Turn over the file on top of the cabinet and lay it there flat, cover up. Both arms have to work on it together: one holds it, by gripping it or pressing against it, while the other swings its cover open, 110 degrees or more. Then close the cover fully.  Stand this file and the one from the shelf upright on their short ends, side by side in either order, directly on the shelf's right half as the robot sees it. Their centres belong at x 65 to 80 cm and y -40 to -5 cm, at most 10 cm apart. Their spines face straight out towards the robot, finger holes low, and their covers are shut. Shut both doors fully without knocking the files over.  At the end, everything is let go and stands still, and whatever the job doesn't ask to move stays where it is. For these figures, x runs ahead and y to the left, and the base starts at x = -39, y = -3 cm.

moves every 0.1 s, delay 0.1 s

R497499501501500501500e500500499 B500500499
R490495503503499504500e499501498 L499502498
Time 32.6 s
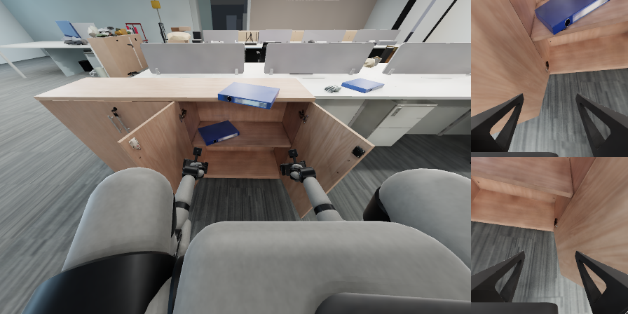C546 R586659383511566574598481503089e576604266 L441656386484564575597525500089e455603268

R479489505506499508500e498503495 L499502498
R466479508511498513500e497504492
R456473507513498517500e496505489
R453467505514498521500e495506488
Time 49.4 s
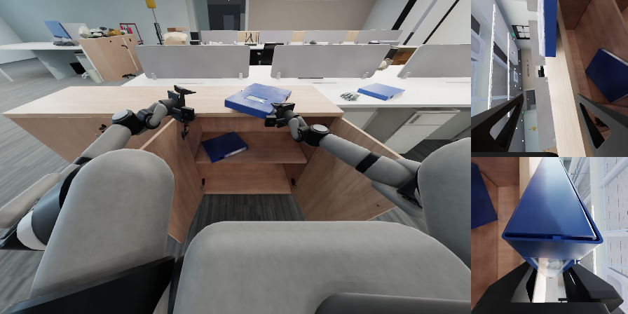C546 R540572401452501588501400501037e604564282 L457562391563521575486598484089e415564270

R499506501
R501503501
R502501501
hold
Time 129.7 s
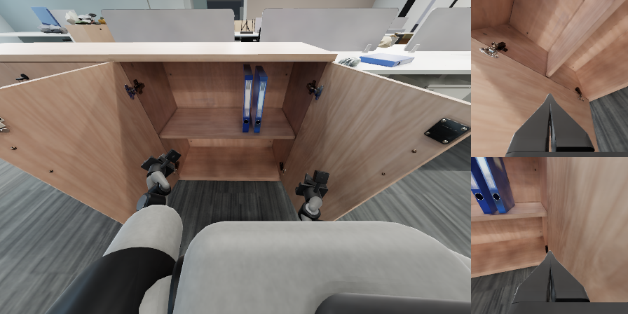C546 R580622341521513597598500479000e554607209 L416606357477514596558581502000e445605225

B487513500
B486514500
B486514500
B486514500
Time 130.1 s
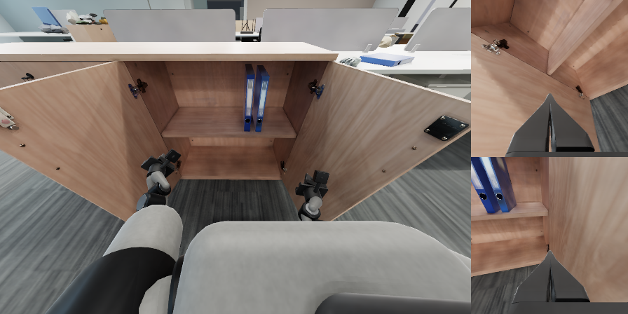C546 R580625343520513597598500480000e556610212 L416609357475514596558581503000e448608225

B487514500
B487514500
B487514500
B487514499
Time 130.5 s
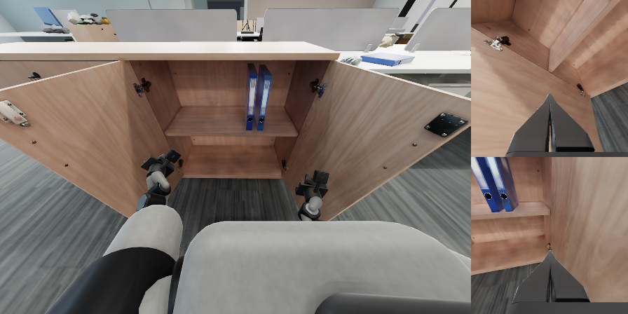C546 R579620336523513596597500476000e551605205 L416604356479514597558581501000e443603223

B487514499
B486514500
B486514500
B486514500
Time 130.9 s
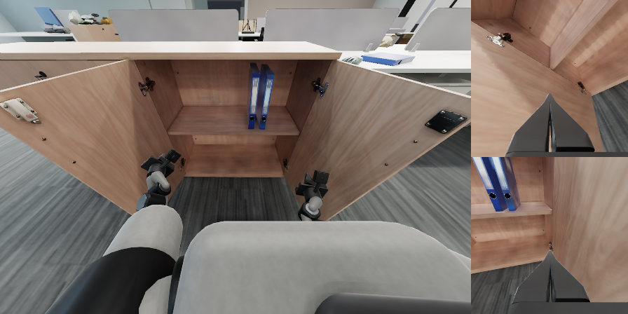C546 R584625341521513597598500479000e558610210 L420609357476514596558581502000e450608225

B487514500
B487514500
B487514500
B487514499
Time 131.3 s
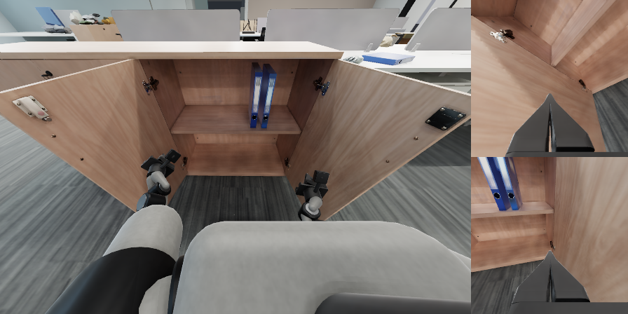C547 R583620339521513597598500479000e557605208 L419603355477514596558581502000e449603223

B486514500
B486514500
B486514500
B487514500
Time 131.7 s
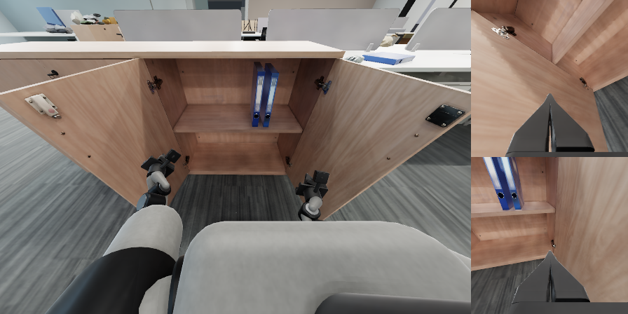C546 R578621340521513597598500478000e552606209 L415605356477514596558581502000e444604224

B487514500
B487514499
B487514499
B486514500
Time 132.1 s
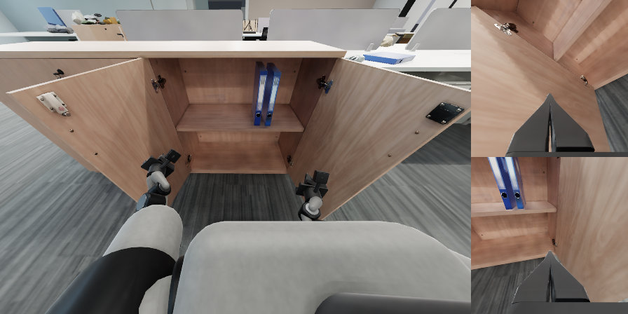C546 R578619341522513597598500478000e552604210 L414603357477514596558581502000e444602225

B486514500
B486514500
B487514500
B487514499
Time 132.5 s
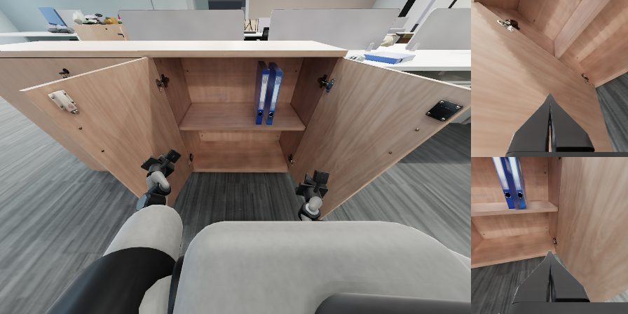C546 R581622339522513597598500478000e555607208 L418606356477514596558581502000e447605224

B490511499
B493507500
B497504500
hold
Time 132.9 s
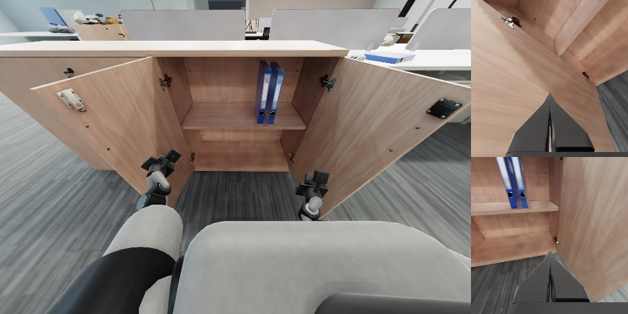C546 R579624340522513597598500478000e553609209 L416607357477514596558581502000e445607225

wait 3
R512498495500501500500 L492502490501497498500
R523495490500503500500 L485503480502495496500
R532494486500505500500 L480505471503494494500
R531495486500504501500 L480506469503494493500
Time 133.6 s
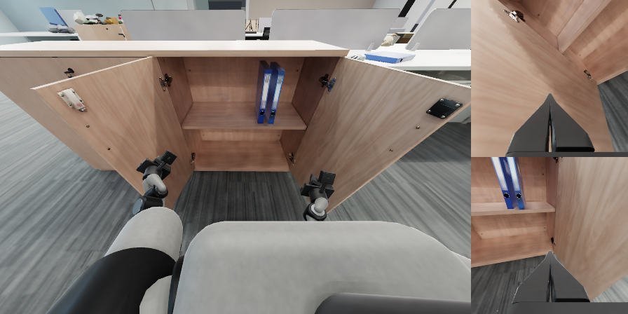C546 R587622337525513596597499474000e556608207 L411608351474514595562578506000e448607221

R533494485500504501500 L479505468503494493500
R517496492e546488490 L489504480502496495500
R515495493500501499500 L488504480501496495500
R525495488500503500500 L484503475502495494500
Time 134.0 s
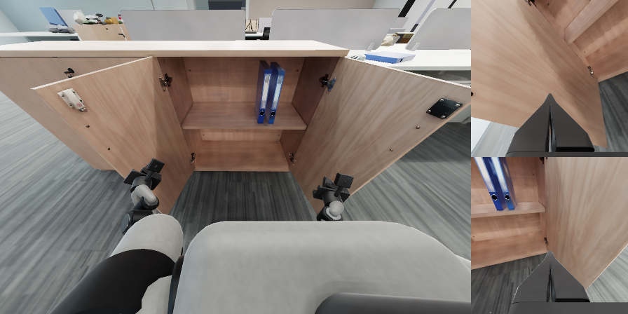C546 R597620333529514595596501471000e568604203 L404609342468513594567573513000e455608215

R534492485500505499500 L478504468503494494500e527504490
R519496491 L487508479501496495500e524506496
R520496490500503500500 L485505479502495494500
R528494488500504500500 L480504475502495493500
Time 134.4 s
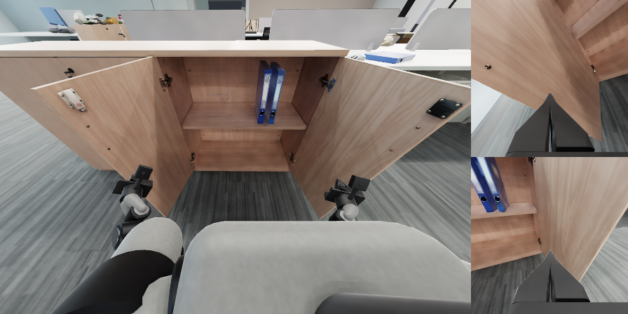C546 R606617329533514594594500467000e569601201 L398609333464511593571567519000e462608213

R538490483500506500500e472500501 L473504467502493492500
R524493489500504501500e479503503 L485503479501495495500e519500503
R523496489500504502500 L483503487502497493500e516505512
R529493488500504501500 L473502488504497490500
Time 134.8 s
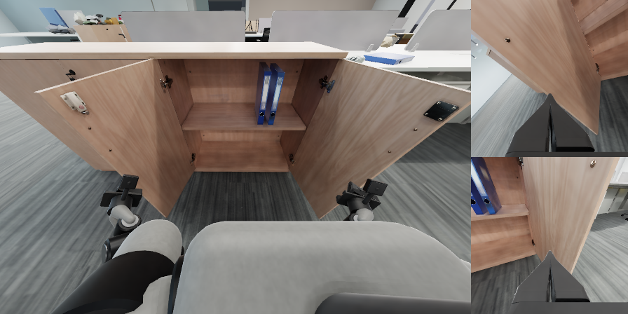C546 R617617323538514591592500462000e562604201 L390613324460514590576560525000e466609213

R537490486501505500500 L464498487505496489500
R522496491500503501500e490504507 L480499494503498493500
R524497494e491506511 L479498500504499493500e499504521
R531495494500502501500 L472500504505500490500e492505527
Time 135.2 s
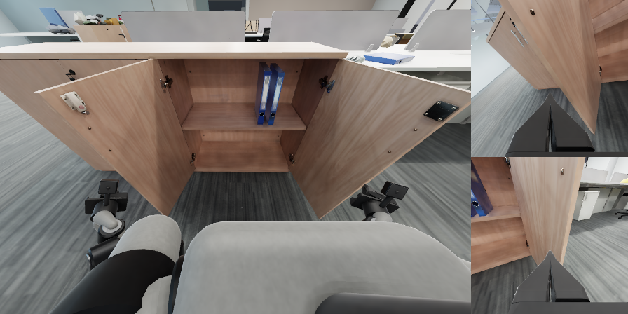C546 R627614319541514590591500459000e561605203 L380613321459514590582549529000e466611219

R541493492501504500500 L463499504506499488500
R523497496 L479497505504500493500
R524497500 L479495508503501494500
R531497503500498501500e509506521 L474497510504502491500
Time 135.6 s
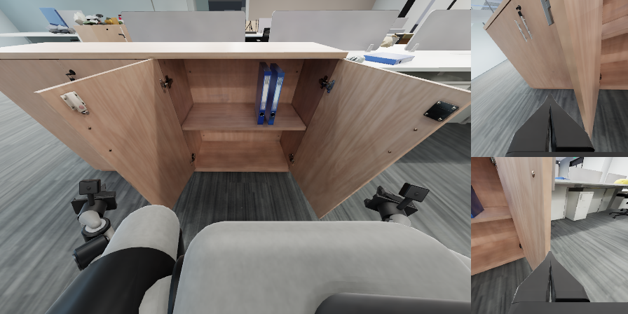C546 R638613317544513589590500456000e562607208 L369613322461513591587536533000e462611227

R541496504e514506526 L464498510505501488500
R525495504 L479496508503501493500
R524498505500498500500 L484494517502503494500
R531498506500497499500 L484496526503505492500
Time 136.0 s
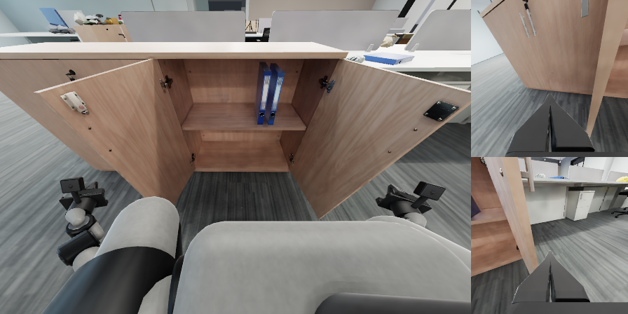C546 R650613319541514590591501458000e566608215 L360613325464514592592524532000e454610234

R541496508500498499500e525499524 L478497532504505490500
R523493508e514500519 L488494523503504494500
R519492515501496499500 L496495527501505496500
R521497522500494499500 L499498533500507496500
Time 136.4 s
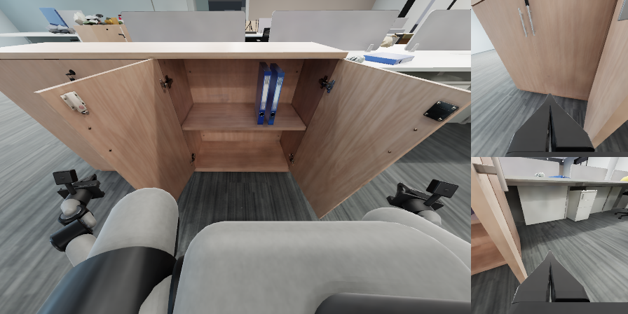C546 R660613321538514591592501462000e574608222 L353612333470513595595514528000e445607243

R528496527500493499500 L498499542501509494500
R516491522501495499500 L498494528501506497500
R509491525501495499500 L498493526501505498500
R505495532501493499500 L499497531501506497500
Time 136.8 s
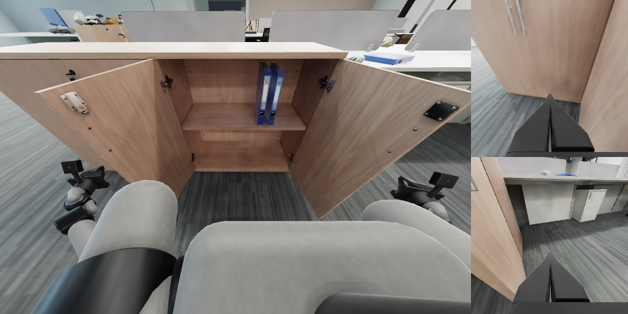C546 R667613330531514594595501468000e583606229 L353613345479514597598507520000e439603250

R506496539501491499500 L500497539501508495500
R506490525501494498500 L499491526501505498500
R504491522501495498500 L498490516501503500500
R504496522500495499500 L499496512501502500500
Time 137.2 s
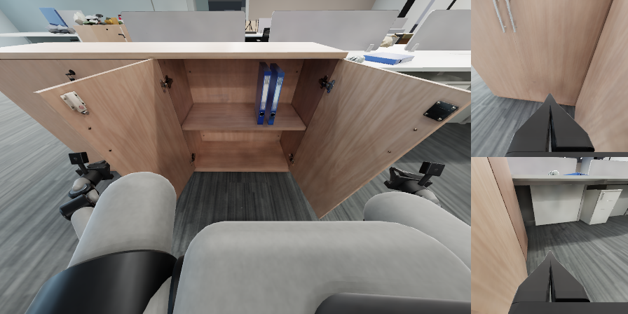C546 R668613341522514597597501477000e590603237 L352612355487513598599503513000e434599257

R503497525500494499500 L500501512500502498500
R504491521501495498500 L500497511
R504492516501497498500 L500494509500502500500
R503495510 L500496507
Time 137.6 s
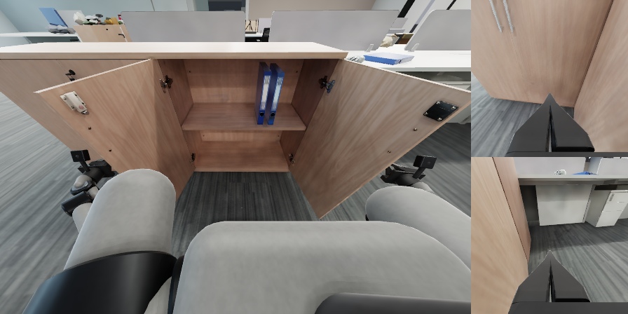C546 R669613350516514598599501484000e594601242 L352613359489513598599501511000e433597260

R503496508500498499500 L500498504
R503496507 L500498502
R503496508500498499500 L501498502
R503495508 L501499502
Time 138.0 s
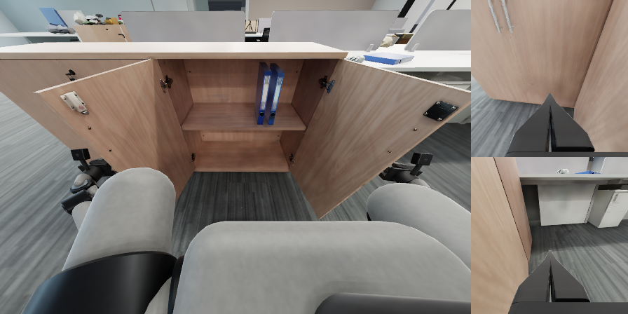C546 R669613353513514598599501487000e595599245 L352613359489513599599501511000e432596260

R504496508500498499500 L501499501
R503495508
R502495505
R502495502
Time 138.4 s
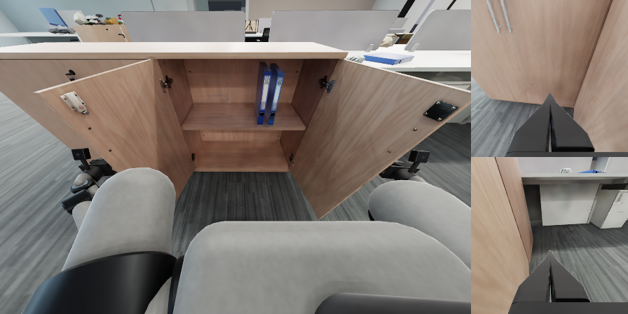C546 R669613355511514598599501489000e597598247 L352613360490514599599501510000e432596260

R502497500
R502497500
R503497500
R502497500
R502497500
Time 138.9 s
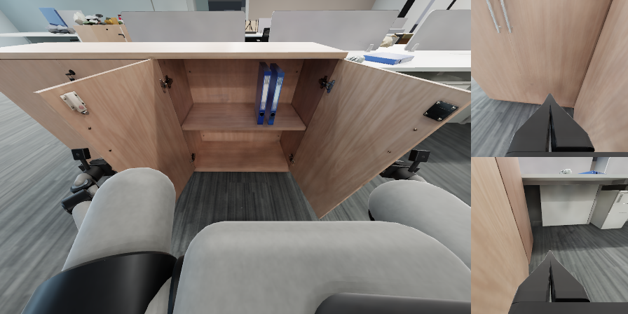C546 R669613355511514598599501488000e597598247 L352613360490514599599501510000e432596260

R501498500
R501498500
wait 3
R488499500500498500500 L513499500500502500500
R476499501500496500500 L526499499500504500500
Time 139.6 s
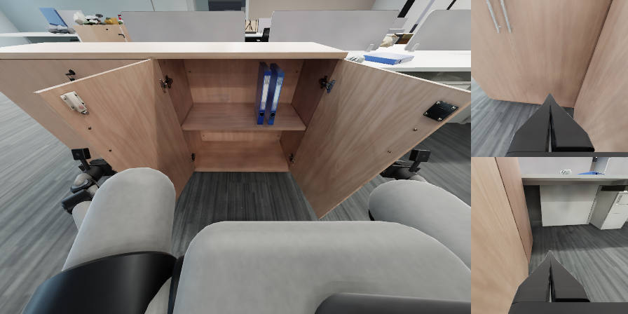C546 R669612355511514598599500489000e596598246 L353612360490513599600502509000e433597259

R465499501500495501500 L535500498500504499500
R463503499500495502500 L536508494499504498500
R463504498500495502500 L536507493499504498500
R478504498500497502500 L521505495
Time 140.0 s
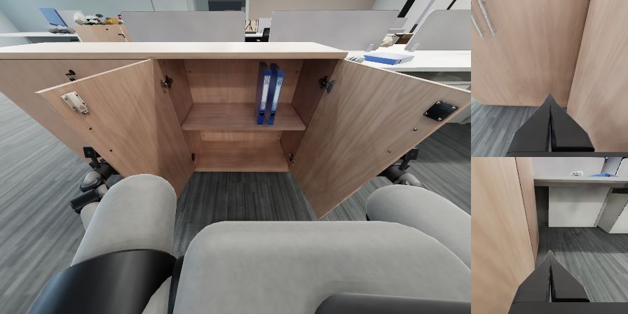C546 R655611356503513599600498498000e593601242 L368611360498513599600502501000e438602254

R476503499500497502500 L522505496500502499500
R469501501500496501500 L529504496500503499500
R461501501500495501500 L538503496500504499500
R474503500500497502500 L525506497
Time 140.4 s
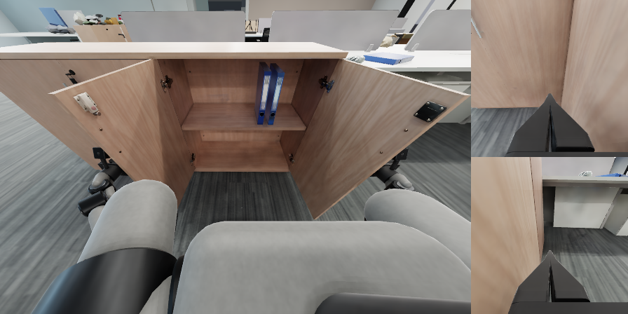C546 R644611357497513599600498503000e591603238 L379611359503512599600503496000e443606249

R475503501500497502500 L525506498499502499500
R470501503500497501500e497501490 L529503499499502499500
R460501505500496502500e496501488 L538503501499503499500
R475501501499498502500 L523504499
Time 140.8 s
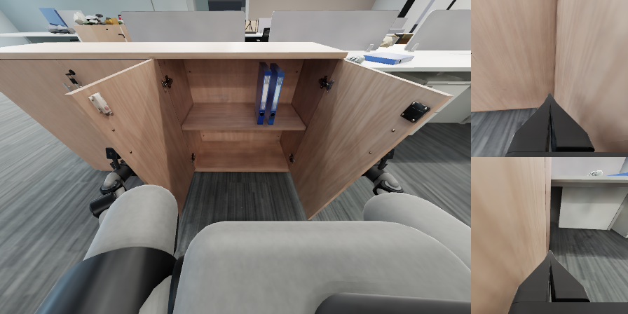C546 R632612358493513599600499508000e589604235 L392611360509512599600501491000e448609244

R475500503499498501500 L523504501499501500500
R471499505500498501500 L527503503499501500500
R461499507500496501500 L537503506499503499500
R477501503 L522503502
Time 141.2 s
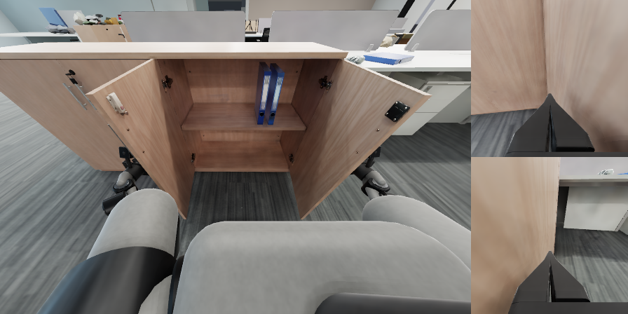C546 R621612361489513598599499512000e588605233 L403612361513513598599501487000e452611242

R477500504499498501500 L522502504499501500500
R473499507499498501500 L527502505499501500500
R462497510500497501500 L536501508500502500500
R477498506 L520501504
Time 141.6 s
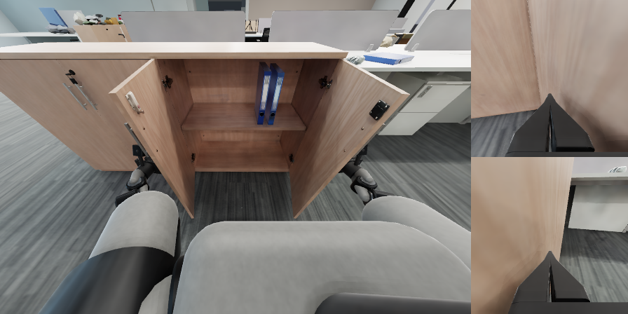C546 R610612364485514598599499515000e586606233 L415612364516512598599501483000e455612240

R478496508500498501500 L520499507499501500500
R476493512500498500500 L524498510499501500500
R465490517501497501500 L534495514500502500500
R479491511 L518497508
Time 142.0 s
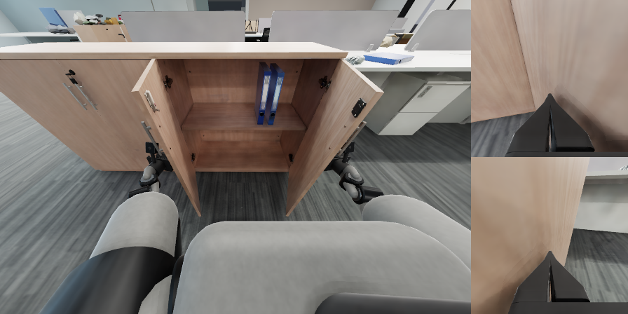C546 R600611368482514597598500519000e586606235 L426611368520513597598501480000e457612241

R480490512501498500500 L518494510500501500500e498498504
R475490515500498500500 L521494514499501501500e497498507
R467488518500497501500 L532490519500503501500
R478488512e504497511 L519489513
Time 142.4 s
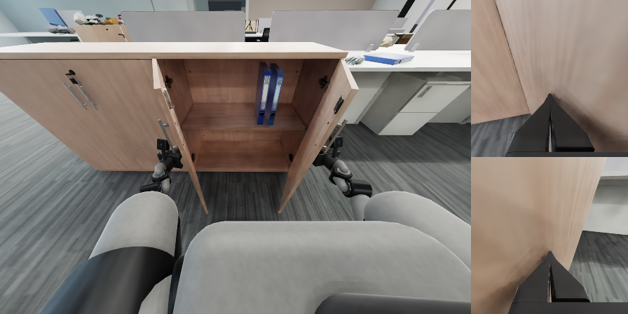C546 R591610373479515597598500521000e586606239 L435611372522514597598500478000e457613242

R480483514502497501500e505496513 L519485514501502500500
R479484517501497500500 L521485517500502501500
R471482521500496500500 L528484521500503501500
R485488513 L515487514
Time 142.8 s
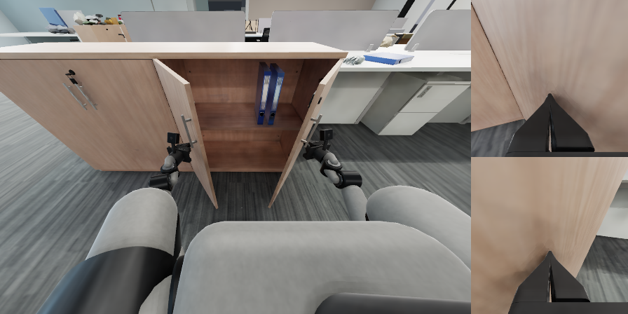C546 R581605379474514596597500526000e587605245 L445607378527514595596500473000e457612247

R485484514501498500500 L513483515501501501500
R482482518500498501500 L516482518500501501500
R476480522500497501500 L523478523500503500500
R487482515 L513482516
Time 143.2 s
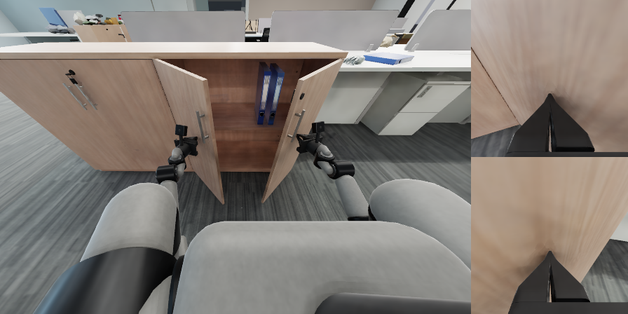C546 R574600386471515594596500530000e588604253 L453602384530514594595500469000e456611253

R487481516501498500500 L513480518502501500500
R483481519500497501500 L515483521500501501500
R478480524500496501500 L521482525499503500500e496489527
R487482516 L510481517
